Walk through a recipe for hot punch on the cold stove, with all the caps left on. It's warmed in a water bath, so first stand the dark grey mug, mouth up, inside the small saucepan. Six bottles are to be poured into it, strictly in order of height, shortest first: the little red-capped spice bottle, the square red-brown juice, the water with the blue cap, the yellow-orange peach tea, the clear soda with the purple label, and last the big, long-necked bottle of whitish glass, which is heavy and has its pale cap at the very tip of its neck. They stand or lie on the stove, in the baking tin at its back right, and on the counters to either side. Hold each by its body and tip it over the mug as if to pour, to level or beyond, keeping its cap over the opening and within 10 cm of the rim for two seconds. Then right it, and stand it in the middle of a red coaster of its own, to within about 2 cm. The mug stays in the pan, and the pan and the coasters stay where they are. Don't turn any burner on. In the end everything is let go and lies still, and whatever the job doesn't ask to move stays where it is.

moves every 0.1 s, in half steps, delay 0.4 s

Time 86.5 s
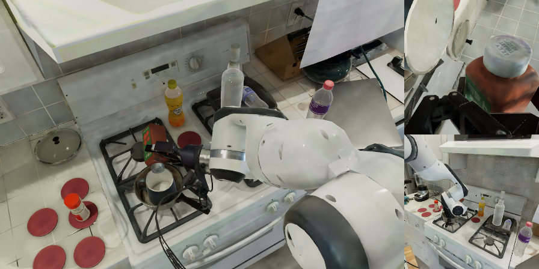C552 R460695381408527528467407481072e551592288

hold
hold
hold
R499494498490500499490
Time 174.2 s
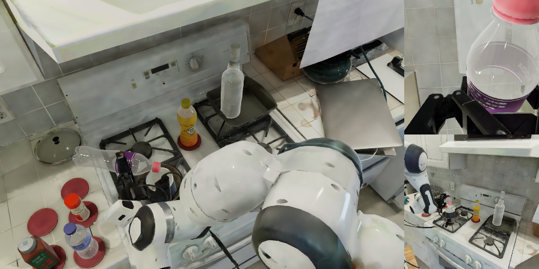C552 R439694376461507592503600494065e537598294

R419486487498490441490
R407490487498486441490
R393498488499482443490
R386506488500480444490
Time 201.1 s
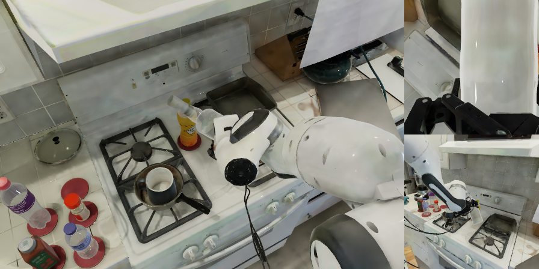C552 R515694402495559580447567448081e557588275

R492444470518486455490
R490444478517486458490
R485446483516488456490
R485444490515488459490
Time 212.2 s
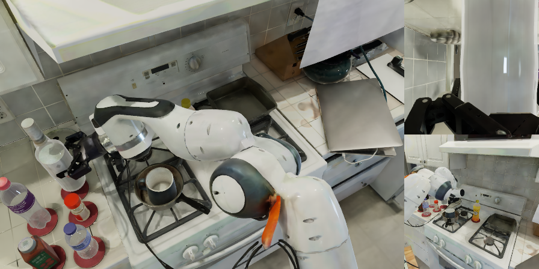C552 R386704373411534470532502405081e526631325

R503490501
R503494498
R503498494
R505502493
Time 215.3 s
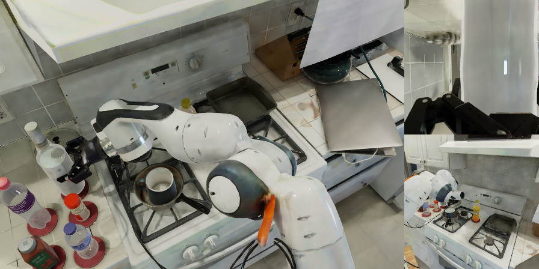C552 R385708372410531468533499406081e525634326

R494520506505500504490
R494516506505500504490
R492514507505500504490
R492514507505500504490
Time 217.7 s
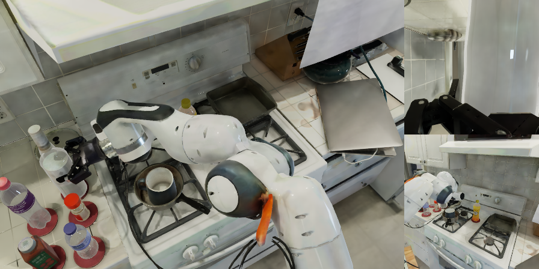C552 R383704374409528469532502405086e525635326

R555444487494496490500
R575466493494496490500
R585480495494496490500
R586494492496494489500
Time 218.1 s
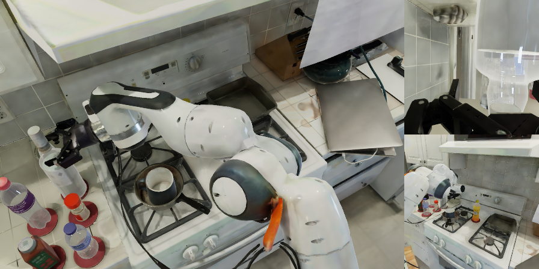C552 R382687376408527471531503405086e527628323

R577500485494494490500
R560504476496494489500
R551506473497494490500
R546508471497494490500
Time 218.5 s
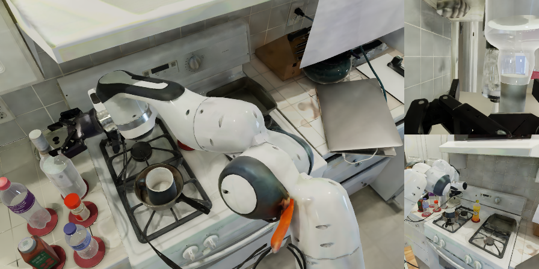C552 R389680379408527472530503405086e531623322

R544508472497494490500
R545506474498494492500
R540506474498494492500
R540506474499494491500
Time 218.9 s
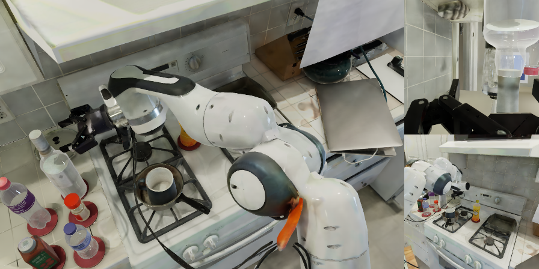C552 R395679381408527471530502405086e535621322

R539506475499496491500
R538506473499494491500
R535506473499494491500
R532506472500494493500
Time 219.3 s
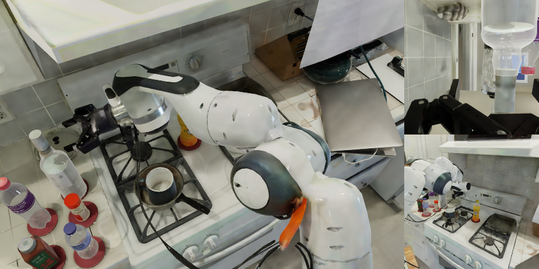C552 R398679382408528471531501405086e536620321

R528508472500494493500
R527508470500494493500
R524508470499494494500
R524508470499494494500
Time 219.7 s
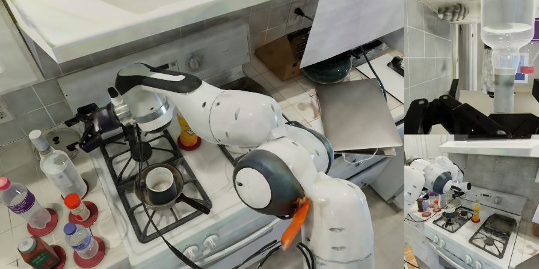C552 R399679382408528471530501405086e537619321

R523508475500496493500
R518506483500498493500
R512506488
R506506494
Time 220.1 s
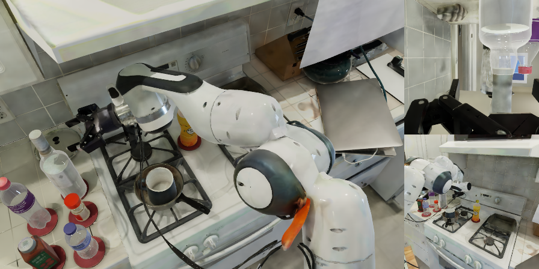C552 R400679382409528470531501405086e537618321

R501504497
R497504502
R495502503
R495502503
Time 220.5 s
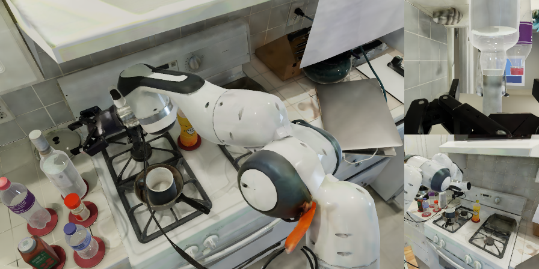C552 R403679379410531469532500405086e539616319

R495500503
R495500503
R495500503
R495500503
R493500504
R493500504
R493500504
R493500504
R495500503
R497500502
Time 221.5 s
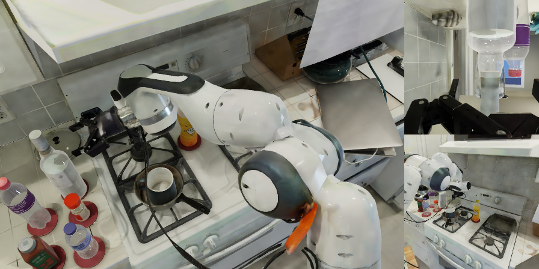C552 R404680378410532469532500405086e539615319

R498502504
hold
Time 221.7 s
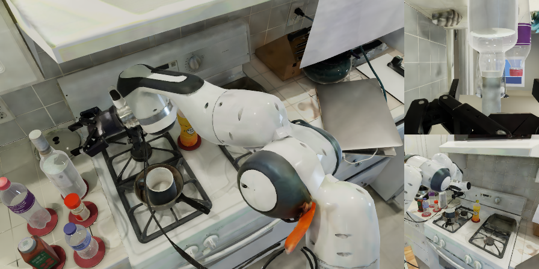C552 R403680379410531469532500405086e538615319

done
